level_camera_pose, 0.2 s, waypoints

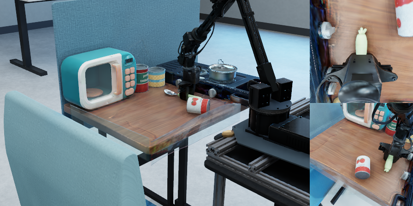R 103 452 1191, -1 100 1, -60 0 -80, 20. Camera 464, 0 37 93, 100 0 0
R526613548499600501440500420020

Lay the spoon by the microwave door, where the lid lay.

R526611548499600501440500420000
